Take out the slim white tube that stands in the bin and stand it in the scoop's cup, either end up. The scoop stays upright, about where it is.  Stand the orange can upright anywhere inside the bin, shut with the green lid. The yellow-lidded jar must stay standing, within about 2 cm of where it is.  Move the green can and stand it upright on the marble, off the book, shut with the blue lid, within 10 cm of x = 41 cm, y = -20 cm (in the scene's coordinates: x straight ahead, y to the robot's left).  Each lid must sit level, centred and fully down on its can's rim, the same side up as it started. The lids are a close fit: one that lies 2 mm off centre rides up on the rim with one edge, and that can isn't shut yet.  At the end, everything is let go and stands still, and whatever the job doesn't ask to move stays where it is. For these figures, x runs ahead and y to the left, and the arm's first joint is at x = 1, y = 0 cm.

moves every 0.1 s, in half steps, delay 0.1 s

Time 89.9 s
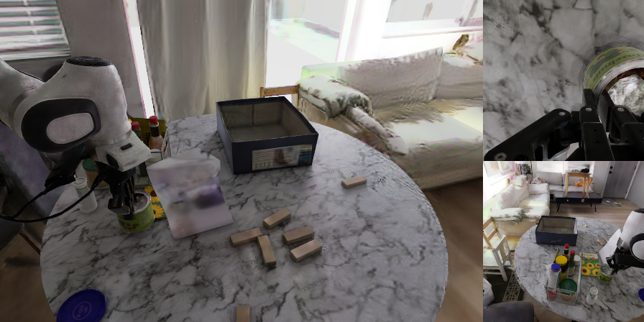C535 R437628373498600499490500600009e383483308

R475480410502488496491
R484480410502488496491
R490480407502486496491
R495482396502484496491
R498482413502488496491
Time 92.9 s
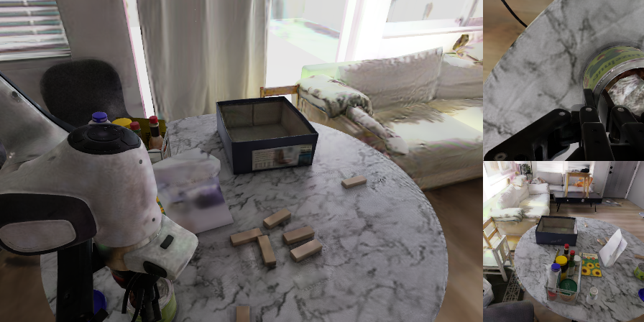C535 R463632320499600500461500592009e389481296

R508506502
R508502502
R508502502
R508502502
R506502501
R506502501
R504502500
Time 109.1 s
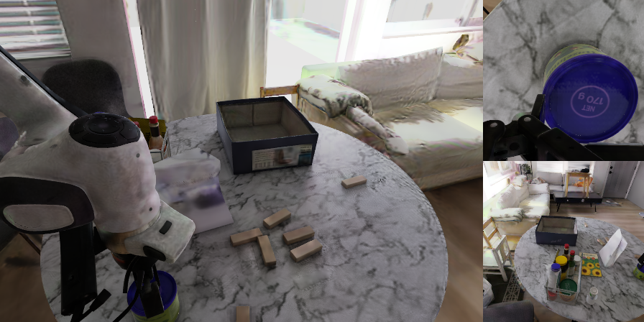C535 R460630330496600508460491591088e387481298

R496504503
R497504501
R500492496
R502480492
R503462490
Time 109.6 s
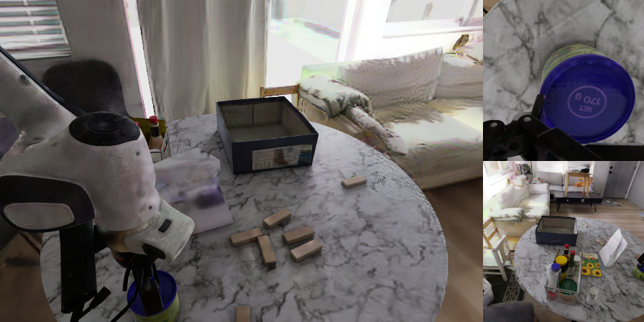C535 R460630330496600507460492591088e387481298

R503444490
R502422492
R501406494
R499402493
R500404496
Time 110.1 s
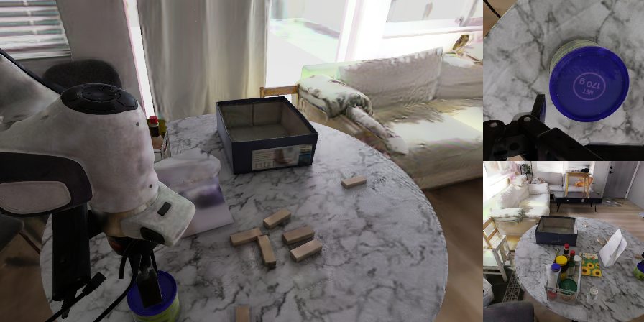C535 R461619328496600506460493591088e382478291

R500434496
R501462498
R502486496
R502500496
R503504495
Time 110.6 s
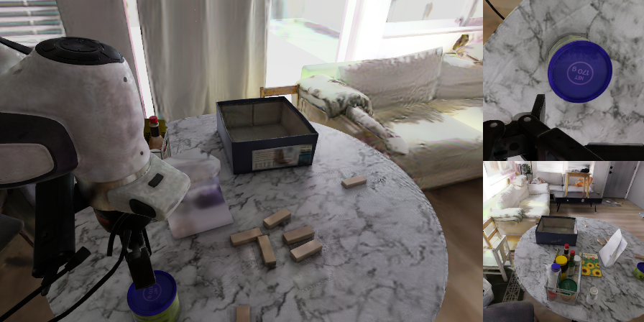C535 R461609328496600508460491591088e375475283

R505502496
R505502496
R504502497
R503502499
hold
hold
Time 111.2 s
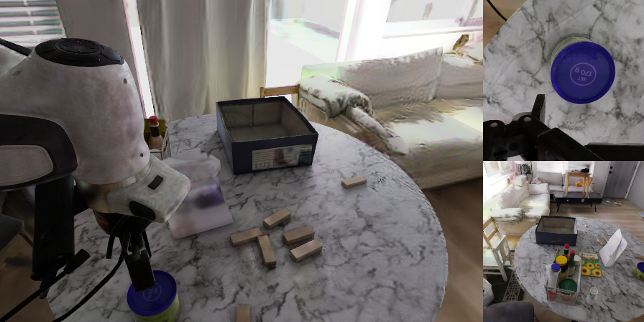C535 R461609327496600508461492592088e375475282

hold
hold
hold
hold
hold
hold
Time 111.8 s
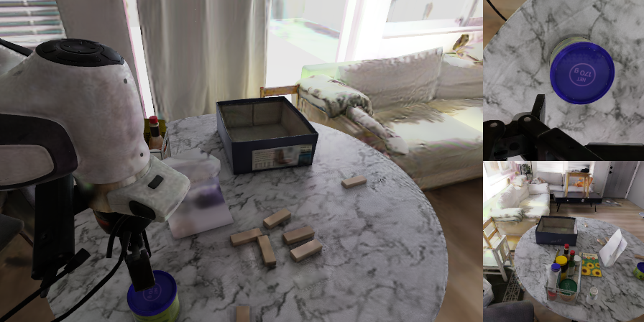C535 R461609328496600507460492591088e375475283

R504500502
R504498502
R504498502
R504498502
R504498502
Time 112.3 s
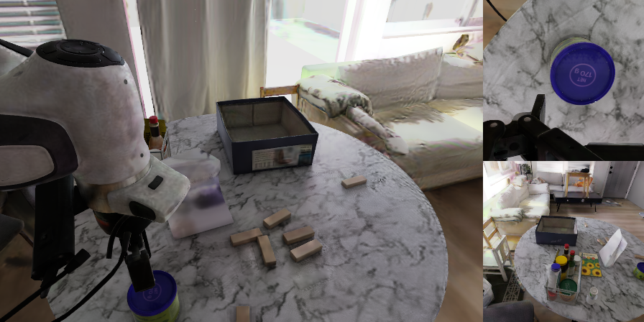C535 R461609328496600507460492591088e376475283

R504500502
hold
hold
hold
hold
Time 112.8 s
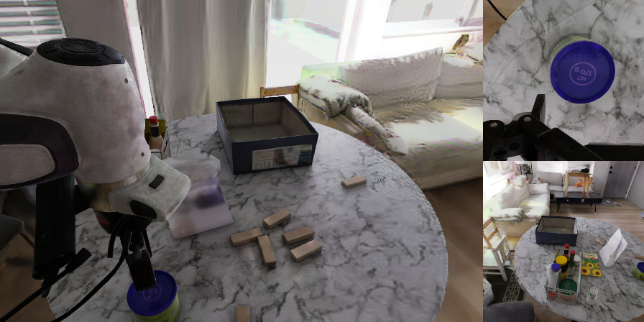C535 R461609328496600507460492591088e376475283

done
